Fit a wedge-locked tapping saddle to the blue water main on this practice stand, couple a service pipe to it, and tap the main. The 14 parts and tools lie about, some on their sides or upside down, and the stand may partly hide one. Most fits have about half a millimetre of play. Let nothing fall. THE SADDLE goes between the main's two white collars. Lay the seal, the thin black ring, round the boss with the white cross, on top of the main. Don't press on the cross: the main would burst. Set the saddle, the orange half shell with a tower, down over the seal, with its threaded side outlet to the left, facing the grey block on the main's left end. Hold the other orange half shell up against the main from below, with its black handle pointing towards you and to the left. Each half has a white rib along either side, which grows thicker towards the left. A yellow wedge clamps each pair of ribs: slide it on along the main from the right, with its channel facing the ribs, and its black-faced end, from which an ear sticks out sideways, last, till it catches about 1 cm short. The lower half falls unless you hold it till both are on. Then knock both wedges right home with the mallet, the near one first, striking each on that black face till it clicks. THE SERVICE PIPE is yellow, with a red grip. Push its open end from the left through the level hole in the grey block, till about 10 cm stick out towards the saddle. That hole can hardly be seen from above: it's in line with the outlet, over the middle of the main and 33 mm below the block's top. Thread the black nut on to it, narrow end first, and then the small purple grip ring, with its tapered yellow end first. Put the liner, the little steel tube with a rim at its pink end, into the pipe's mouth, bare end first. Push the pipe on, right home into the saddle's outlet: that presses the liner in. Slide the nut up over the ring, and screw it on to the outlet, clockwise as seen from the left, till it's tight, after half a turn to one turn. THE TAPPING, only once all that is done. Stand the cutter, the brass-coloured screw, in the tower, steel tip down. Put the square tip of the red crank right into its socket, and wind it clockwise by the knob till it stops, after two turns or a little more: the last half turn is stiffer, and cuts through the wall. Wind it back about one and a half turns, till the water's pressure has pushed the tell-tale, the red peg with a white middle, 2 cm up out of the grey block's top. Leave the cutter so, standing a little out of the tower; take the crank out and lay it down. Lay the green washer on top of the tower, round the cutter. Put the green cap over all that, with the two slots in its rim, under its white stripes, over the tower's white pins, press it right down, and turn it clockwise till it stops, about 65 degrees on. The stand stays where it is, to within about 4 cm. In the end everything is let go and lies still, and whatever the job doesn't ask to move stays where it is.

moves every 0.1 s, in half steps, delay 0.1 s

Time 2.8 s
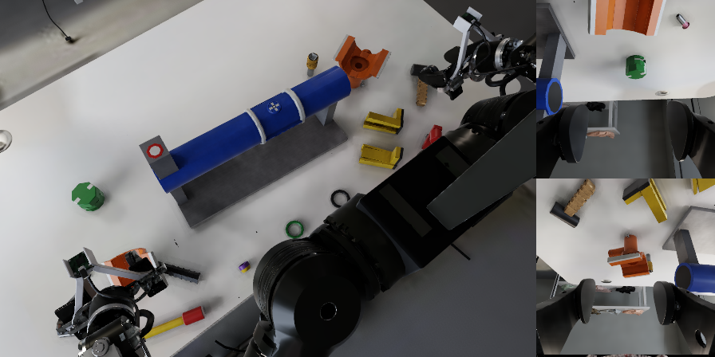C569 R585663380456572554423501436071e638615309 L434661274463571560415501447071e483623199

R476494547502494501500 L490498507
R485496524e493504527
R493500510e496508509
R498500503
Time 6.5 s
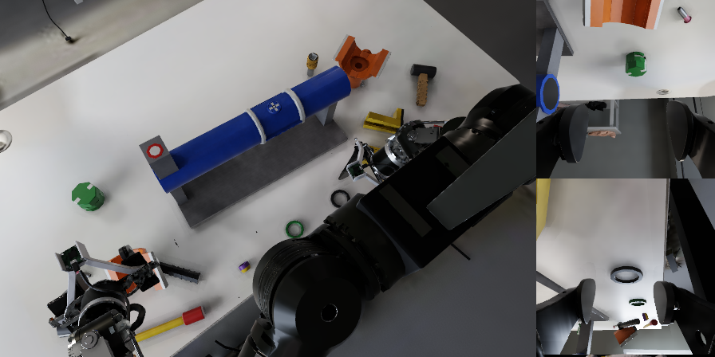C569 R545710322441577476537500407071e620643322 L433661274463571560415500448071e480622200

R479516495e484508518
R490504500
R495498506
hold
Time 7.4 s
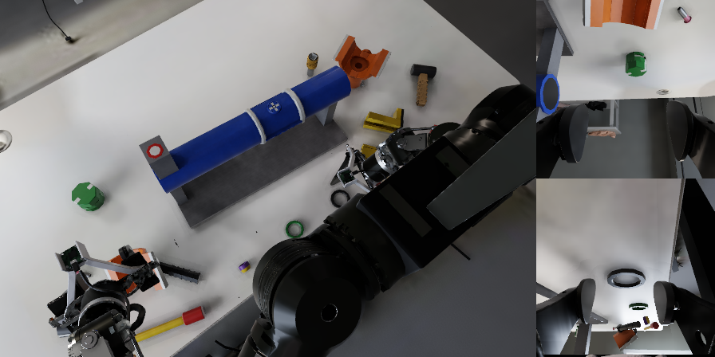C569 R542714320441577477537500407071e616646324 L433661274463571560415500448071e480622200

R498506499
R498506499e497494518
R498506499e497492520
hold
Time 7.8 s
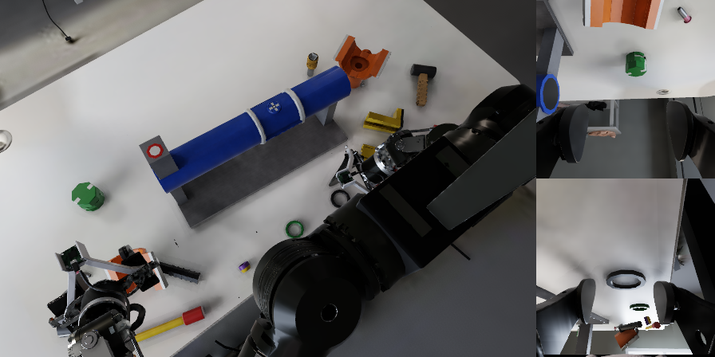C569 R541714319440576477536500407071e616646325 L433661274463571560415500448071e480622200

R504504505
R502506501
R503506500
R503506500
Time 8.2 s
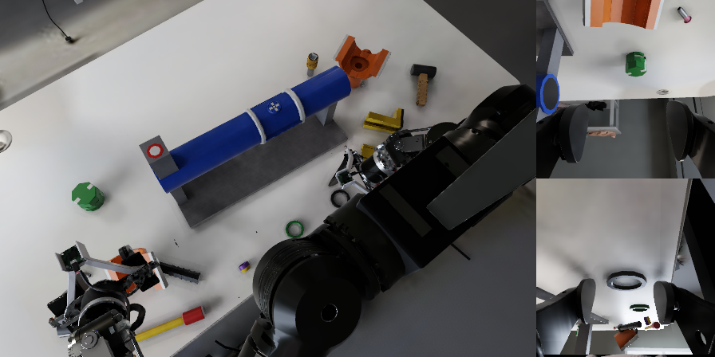C569 R541715320440576476537500407071e615645326 L433661274463571560415500448071e480622200

R504506501e499494512
R500500500500500500500
R500500500
hold
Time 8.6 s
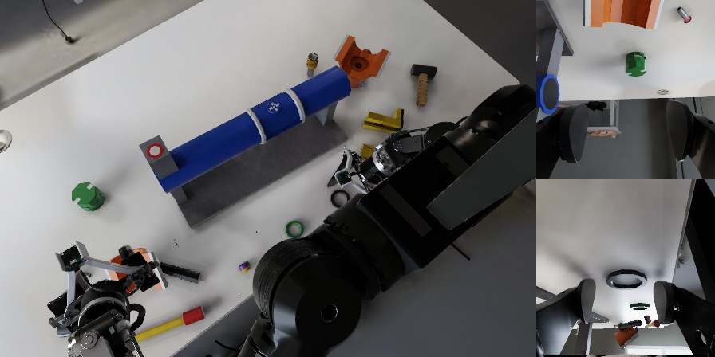C569 R540715320439576476536500407071e615645327 L433661274463571560415500448071e480622200

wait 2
R508498499
R514496501502498497500
R514498501502498497462
R507500500501500498462
R504502498498500499476
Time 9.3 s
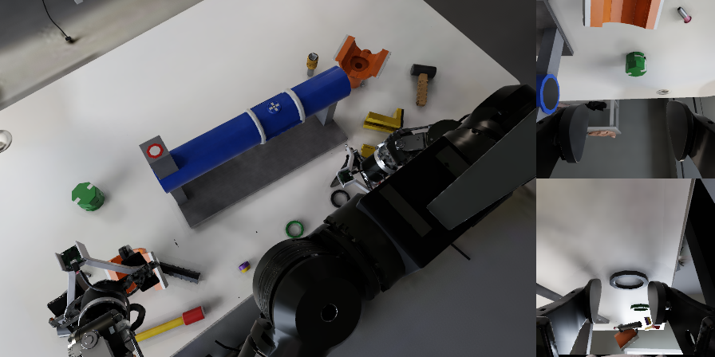C569 R541714321440577478536501407044e616644328 L433661274463571560415500448071e480622200

R502502497498500499489
R502500497500500500489
R502500497500500500489
R502502497
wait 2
R498476499500498503490
R494452501
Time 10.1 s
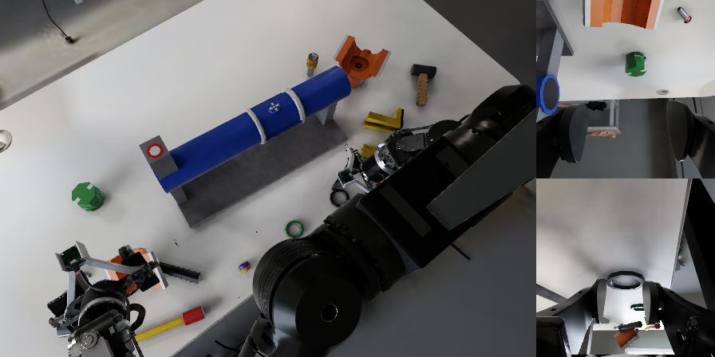C569 R541713320440577477537501407044e616643328 L433661274463571560415500448071e480622200

R480416517504500505490
R465394537507502508490
R444390556507502508490
R428398574506504505490
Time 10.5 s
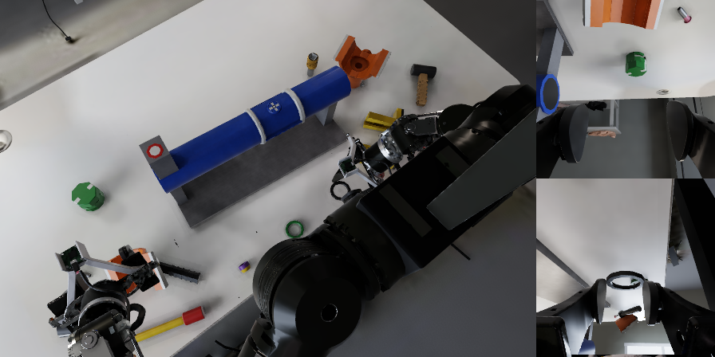C569 R537696323439576477536500407044e616640333 L433661274463571560415500448071e480622200

R417396578507504508490
R410392575507504510490
R410392575506504509490
R411392576505506506490
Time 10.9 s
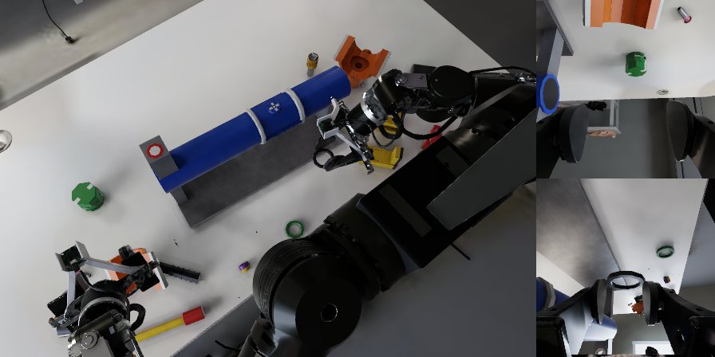C569 R524679335439577478533499406044e606639344 L433661274463571560415500448071e480622200

R411394581506508505490
R410394578506506505490
R412402572505506506490
R419410567505506504490
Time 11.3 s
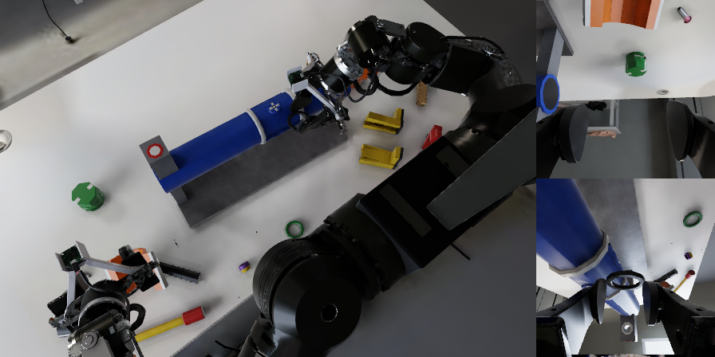C569 R512665347440578481529499404044e592637354 L433661274463571560415500448071e480622200

R442460544502504501490e445460537
R461506526499502502490e474478518
R487536511501500498490
R492536507
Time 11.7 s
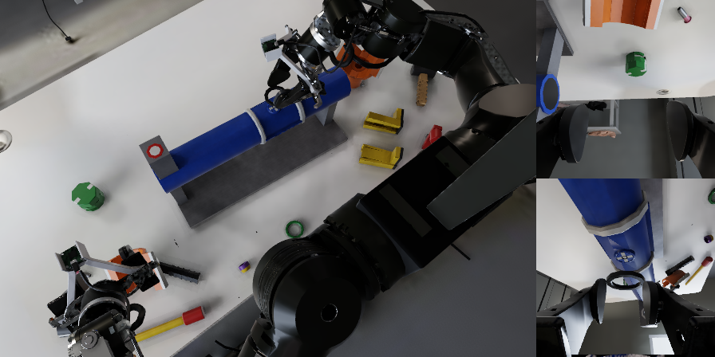C569 R502659355439577484525500403044e582631360 L433661274463571560415500448071e480622200

R494520498
R497510498
hold
hold
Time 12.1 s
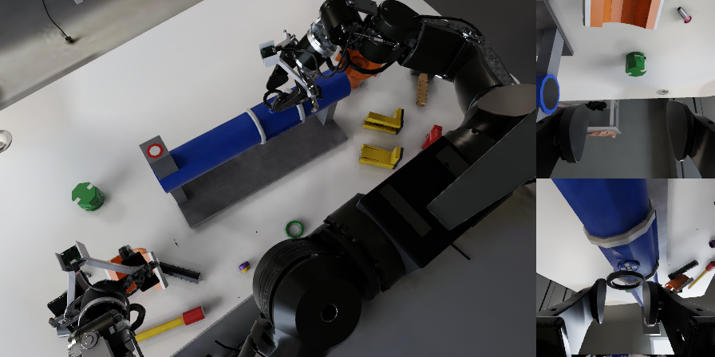C569 R502663356439577484526501403044e582633359 L433661274463571560415500448071e480622200

hold
R498508493500498503490
R498516489499496502490
R503520490
R500518493
R500518497
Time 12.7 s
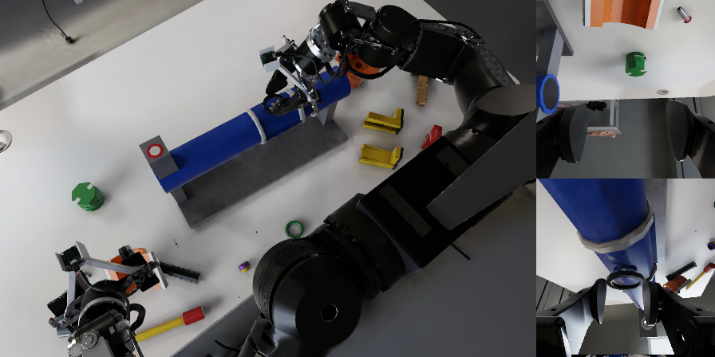C569 R502666354438577483527501404044e583634358 L433661274463571560415500448071e480622200

R500518497
R500510500
R500504500
R500502500501500498514
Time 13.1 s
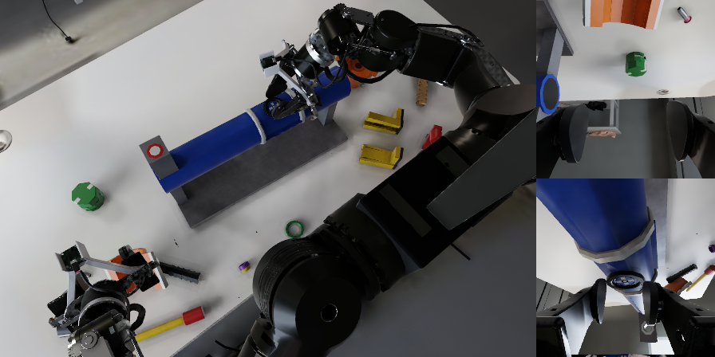C569 R502668354438577483527500404044e583635357 L433661274463571560415500448071e480622200

R500502500501500498512
R498500499502500501508
hold
hold
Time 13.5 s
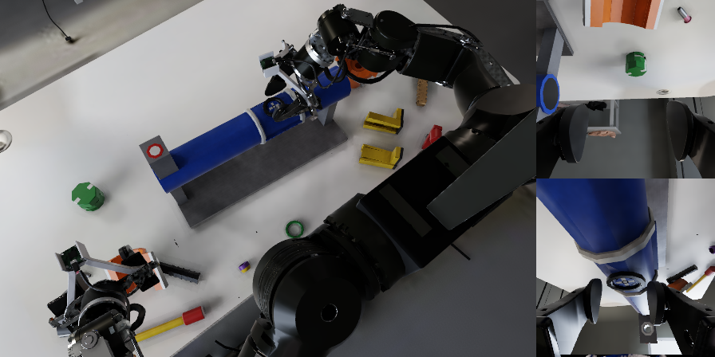C569 R502668354439577483527501404055e583635357 L433661274463571560415500448071e480622200

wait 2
R514482508
R528464513503500500500
R549456534504516501491
R564452552505532504491
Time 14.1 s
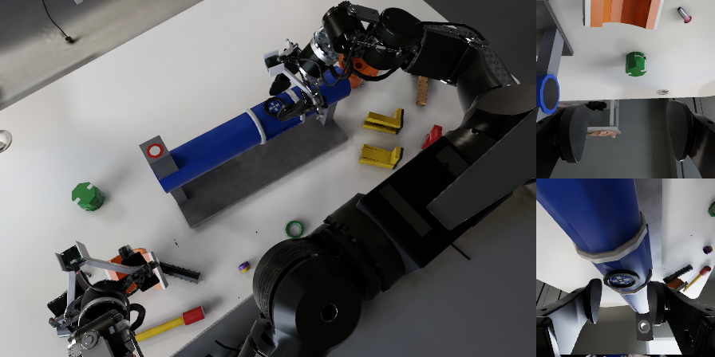C569 R506664355438577485525501403052e588633357 L433661274463571560415500448071e480622200

R569478561503548500494
R565504563501558498500
R562514561500560500500
R561514562502562501500
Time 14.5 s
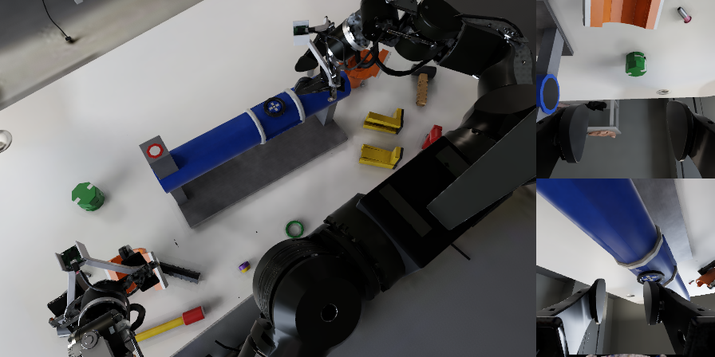C569 R517661368435576510487502401046e599630355 L433661274463571560415500448071e480622200

R560512564503562502500
R559512561502562504500
R559512561501562506500
R559514558501562506500
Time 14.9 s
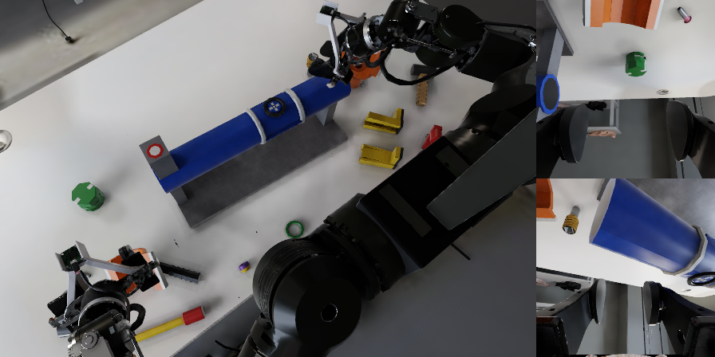C569 R528663381444573539444501417046e607629351 L433661274463571560415500448071e480622200

R560516557502562507500
R560518554501562508500
R559522548498564509500
R555524543499564512500e478580452
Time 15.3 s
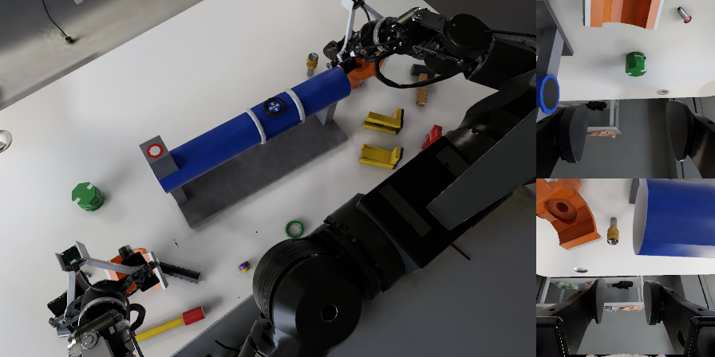C569 R541665393463569562413498451046e608635345 L433661274463571560415500448071e480622200

R555530533498562509500e446624425
R555548516492564511500
R550562497486562509500
R549556494487562508500
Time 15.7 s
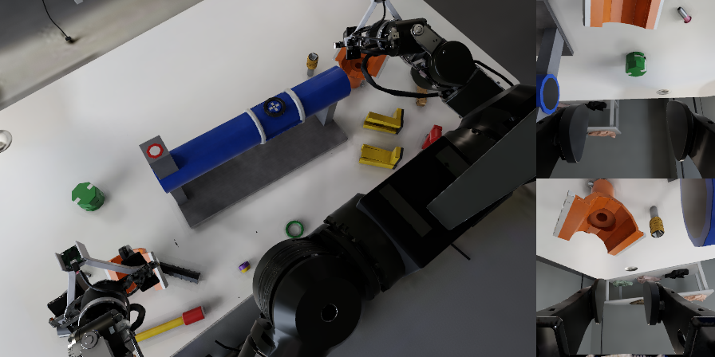C569 R554669400492567574400496493046e598651335 L433661274463571560415500448071e480622200

R541550485488560506500
R534546481489556504500e388552442
R523538475490548503500e398536452
R516534475490540503500
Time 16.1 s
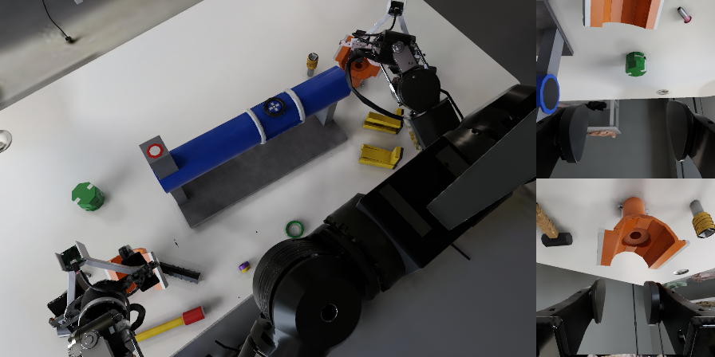C569 R565678397522570568406498533046e582662324 L433661274463571560415500448071e480622200

R512518484496528499500
R517508490498522496500e446506482
R508502496498512499500e461502489
R494502498
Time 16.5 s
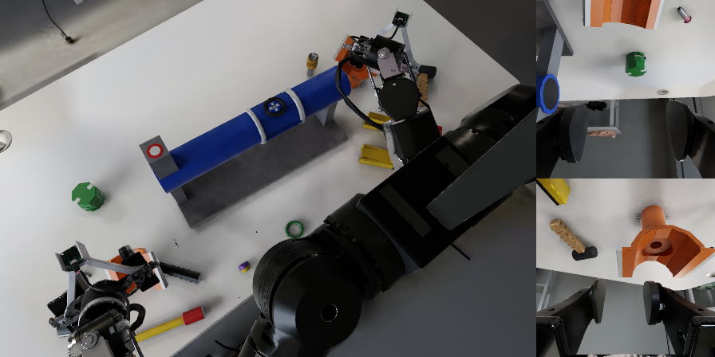C569 R568680395534571562412501548046e572664320 L433661274463571560415500448071e480622200

R494500501
hold
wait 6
R506512509
R511524516497502500500
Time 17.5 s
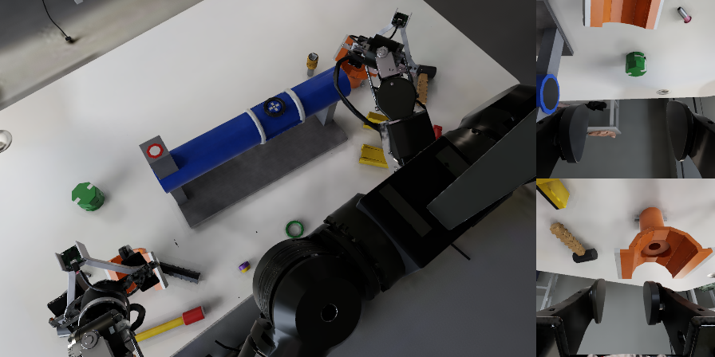C569 R568681395534571562412500548046e570664320 L433661274463571560415500448071e480622200

R516532522e479498502
R520530530e470498503
R509526524500502503500
R500522517
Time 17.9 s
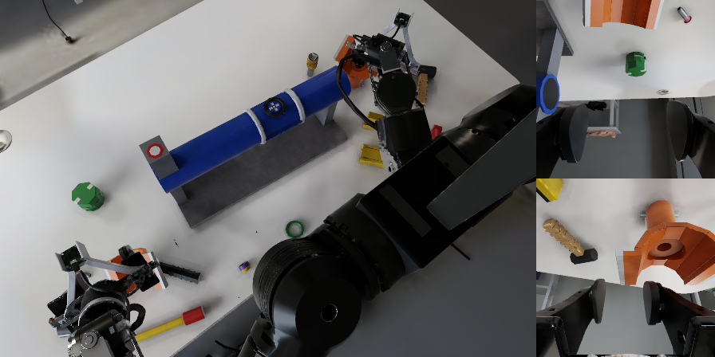C569 R571687400535571561413501549046e567664321 L433661274463571560415500448071e480622200

R503508512502500501500
R501500508e474498495
R500498503503498500465e470498493
R493500500500500503465
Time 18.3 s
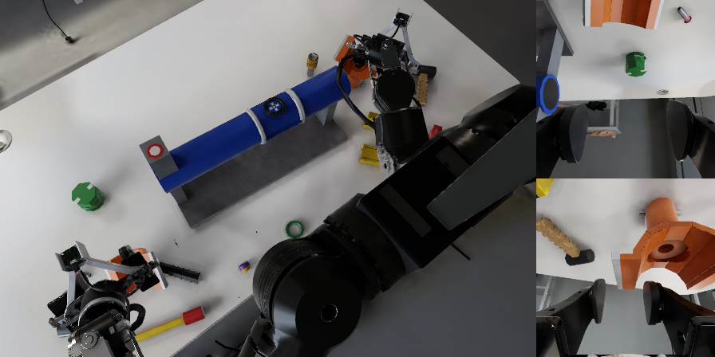C569 R572688402535570562413501548032e565663321 L433661274463571560415500448071e480622200

R494502498500500503479
R498500499502500501488
R498500499500500500488
R500500500500500500488
R499484502
R498468503503498500490
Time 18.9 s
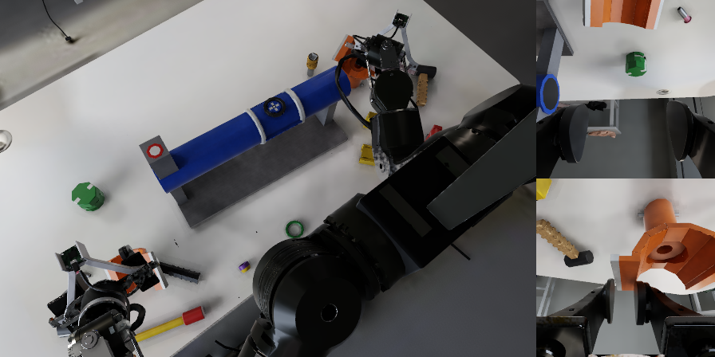C569 R572688402534571561413501549023e563663321 L433661274463571560415500448071e480622200

R499460504
R501460506504500498490
R501474506e484494508
R501482508e485496504
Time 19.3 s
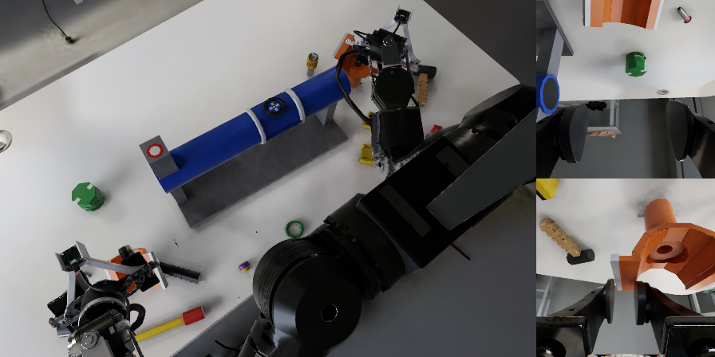C569 R571684401533572560412501548023e563663321 L433661274463571560415500448071e480622200

R502488507
R500492503
R502490504
R504490505
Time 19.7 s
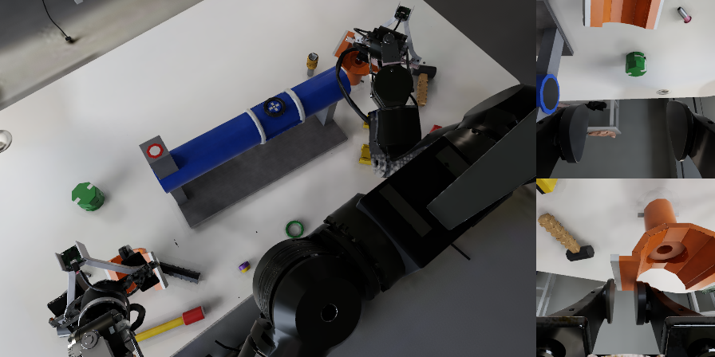C569 R571683401534572561412501548023e561662322 L433661274463571560415500448071e480622200

R502494504
R500496503
hold
hold
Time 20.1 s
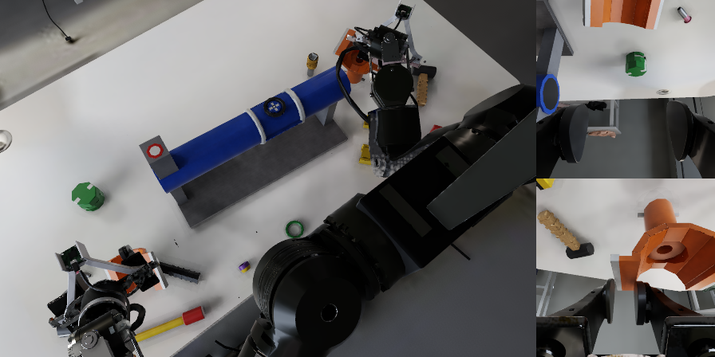C569 R571682402534571562412500548023e561662322 L433661274463571560415500448071e480622200

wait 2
R497476500503498500490 L507498508504498498493
R493454502 L514496515510498497493
R474442501516488485490 L517496517511500496500
R456444500527476473490 L517496517512498494500
R446452492533468465490 L521494523516496492500
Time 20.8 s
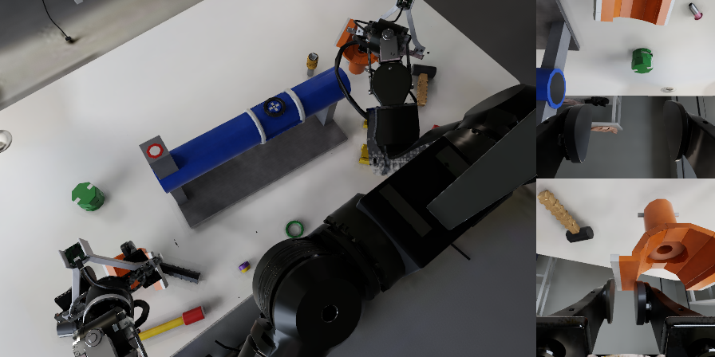C569 R568670404536559572409503542023e561663321 L435661277465569564415505447065e481624200

R448460486534468458490 L526492529519498491500
R451456486539470457490 L529492531522498491500
R449454485540470460490e554514468 L531490535524496488500
R449454482540470460490e561510475 L534488538525496486500e519544511
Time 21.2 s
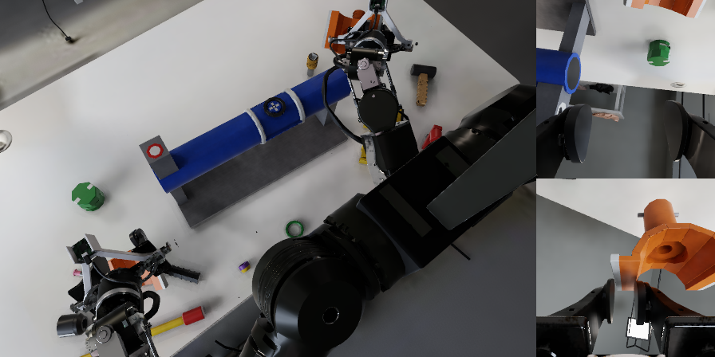C569 R559661403532531589406518528023e563665314 L439659283468563571417516447065e482626201

R450450483542468456490 L533486539527496487500e522552514
R456452482544470458490 L532484541529494487500
R454456481544470458490 L534484542529494487500
R458460479544472458490 L534484542528496486500
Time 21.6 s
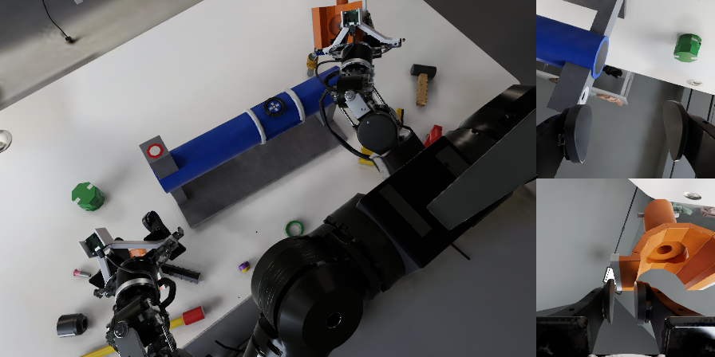C569 R547647400513490599409539516023e574666311 L446657291471551581421535450065e486635203

R459462478544474458490 L534486542528496486500
R461464476545472459490 L534484542528494486500e533564532
R459464475546472457490e542494501 L537482545529494484500e542572538
R459468472546472457490e536494499 L534480545532494484500
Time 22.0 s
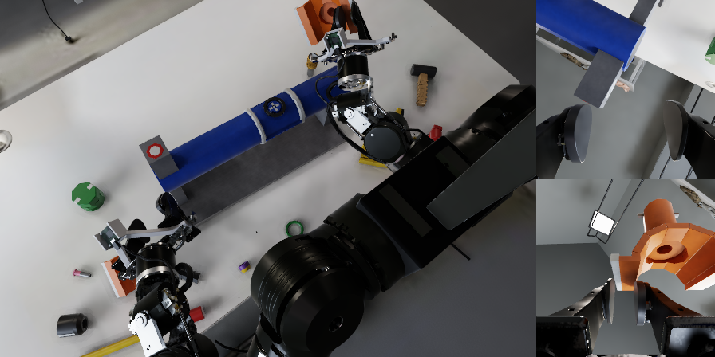C569 R537637395485458589420558514023e583665312 L453654299472539588427551455065e490644208

R460472470544472460490 L534482545531496485500
R464472471544472460490 L534482542528494486500
R461468469547470460490e538486526 L536480542529494484500e546554549
R462470464547468460490e531486525 L535478543529496484500e552554554
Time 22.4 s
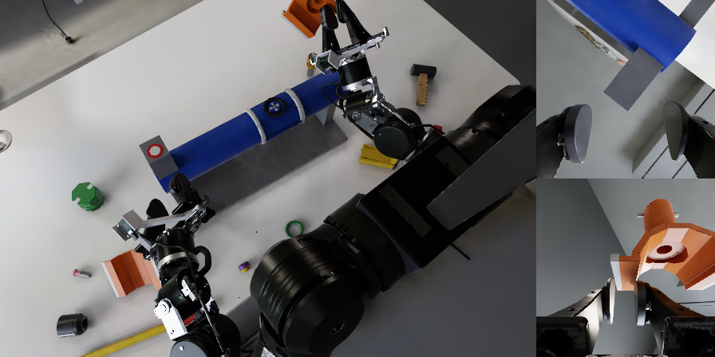C569 R527630388454441566434573519023e590663315 L459652307472525593434565463065e497653215

R469472467546472464490 L535480543529496484500
R474472468549472464490 L535478543528496486500
R472472467549472464490 L535478541527494483500
R475474464551470465490e523472547 L535476541527494483500
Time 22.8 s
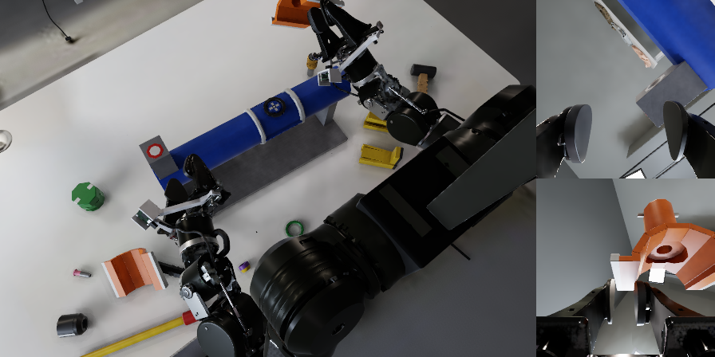C569 R520625381430439537446579530023e596659321 L465649314472513595441576473065e504661223

R476476465549472467490e514474545 L535476541527496483500
R483478470548474468490 L533476539526496485500e554526558
R484478468550474470490 L532478541526494485500e552520554
R485484464551472468490 L536470539527494483500
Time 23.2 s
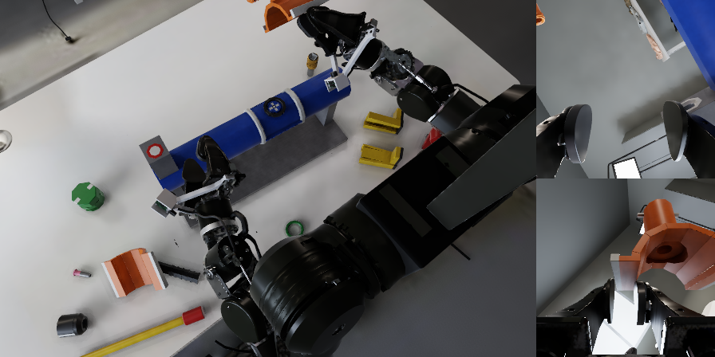C569 R513621371411455496459577548023e600652332 L472644322468498595451586486065e514666233

R484488461551472468490 L538466536525498483500
R487490461550472470490e496468546 L538464533523496482500
R488488459550470472490e487470545 L536462532523496482500e517506530
R490486460551472475490 L534462528522496484500e505504521
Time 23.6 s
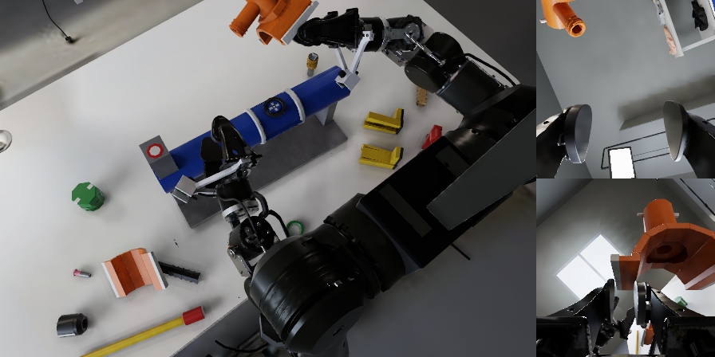C569 R510623361407483467465569563023e601646341 L478639328465488593460592497065e521668240

R489488457551472475490 L533464522518498489500
R493492455549470474490 L527466517516498489500
R494494454551468475490 L524466515515496486500e503504522
R496496458549472477490e469464542 L522466511514496488500e493504517
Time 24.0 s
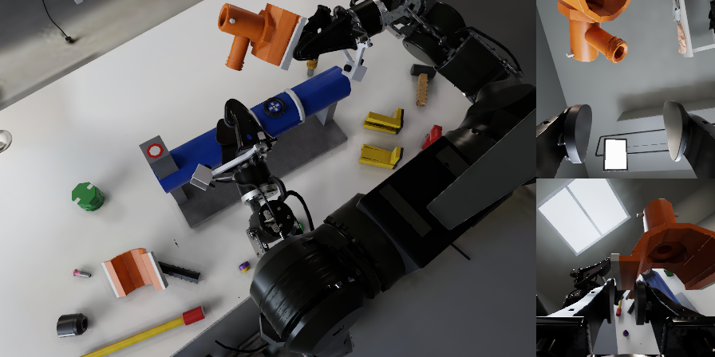C569 R508626349420523445461550577023e597638351 L484633333460481590470595507065e523668245

R496496462547474480490e469462539 L524468511512500491500
R497496468537478483490 L515476506508498493500
R500500473532480484490 L511478506508498493500e486504512
R500498483523486489490 L508482503508496493500e476506509
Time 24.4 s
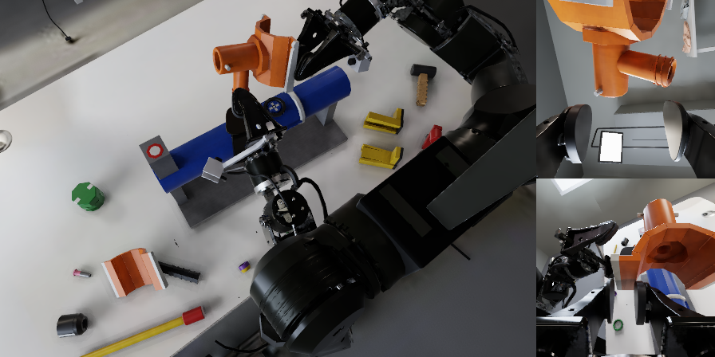C569 R510629342436552444455533583023e593631357 L487628334457478588476596512065e523669248

R497496488515490493490e496460522 L508482503505498496500
R495494494507496498490e502468514 L503488502
R497492500 L500492500
R498490503 L500496500
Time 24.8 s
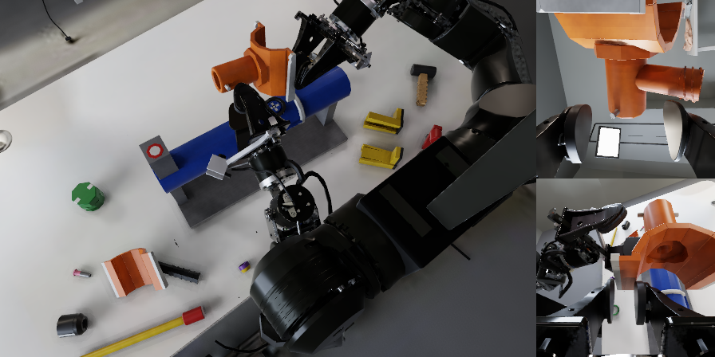C569 R509629340441559445452529583023e592627360 L488627335457478587477596513065e521669249

R497494500 L501496498
R497494500
R497494500
R497496500
hold
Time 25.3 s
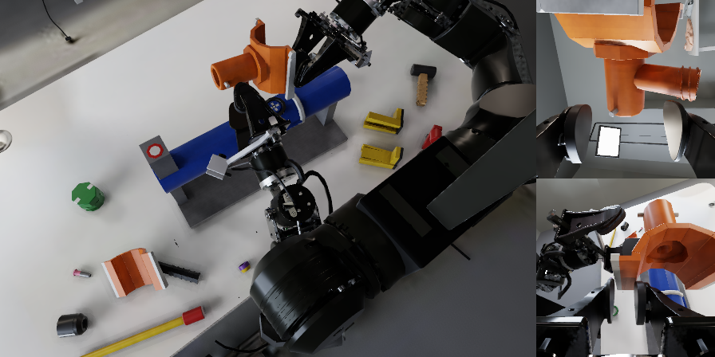C569 R509629340440559446452529583023e592626360 L488626335457477587477596514065e521669249

hold
hold
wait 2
L489498512502500501500
L479494525502502504500
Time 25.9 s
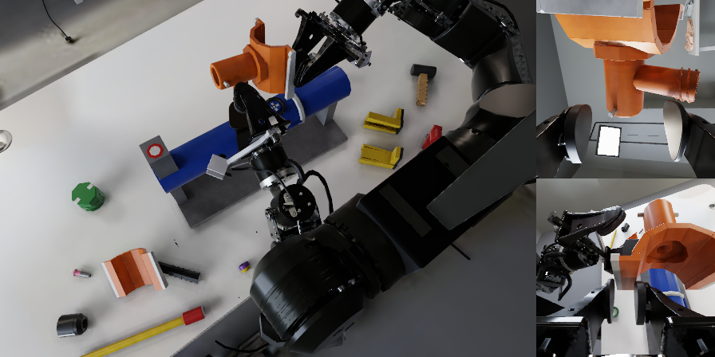C569 R509628340440558445452529583023e592626360 L488626335456477587477596514065e519670251

L473490540e446508542
L473486547503502502500e442506552
L479484542504504505500
L485488534
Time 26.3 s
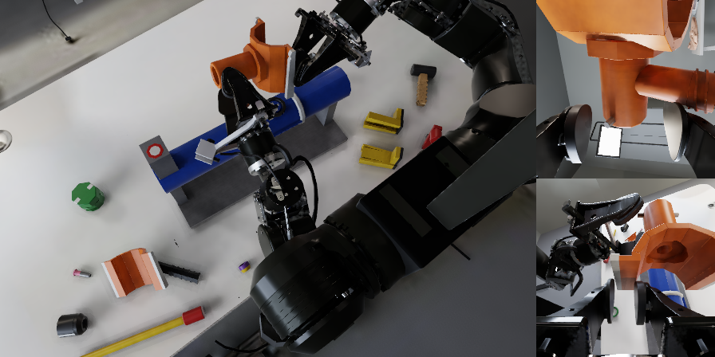C569 R509629341439558446453529583023e592626360 L483623343457474587476596517065e513670257

L491496518
L497502510
L499504504498502499464
L499504504498502499464
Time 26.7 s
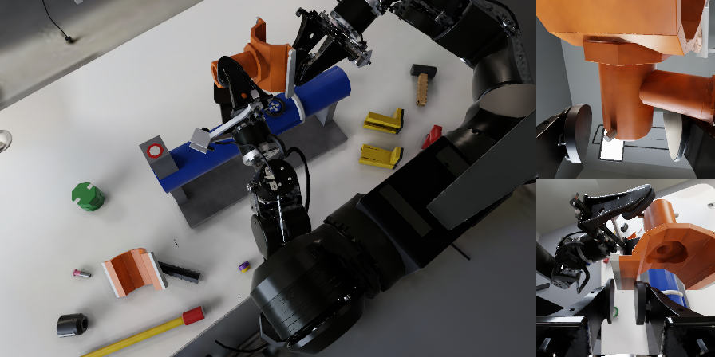C569 R509628341440558445453529583023e592626360 L482623345458474587476596517051e511670261

L500502503498502499478
L499500502500500500488
L499500502500500500487
L499500502500500500487e488500499
R500500500500500500516
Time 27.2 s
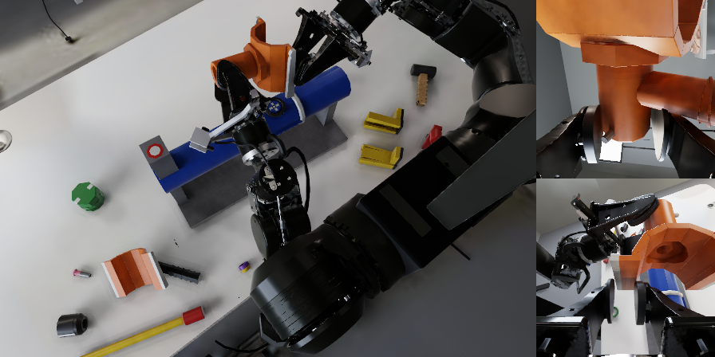C569 R509628341439558446453529583023e592626360 L482623345458475587476596517042e511670261

R500500500500500500516 Le503500502
R502502501501500498512 Le509500502
R500502503 L500496497
L501498498
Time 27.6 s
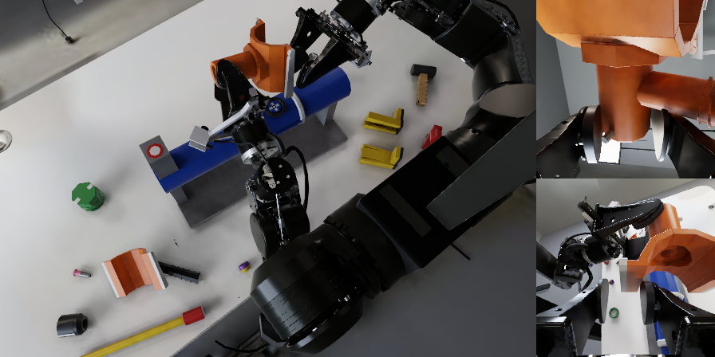C569 R509628340439557445452529583038e592626360 L482624346459476588476596515042e510670261

L501498498
hold
R514490518500502500500 L506498502497502508490
R527480535501504498500 L512498504494504518490
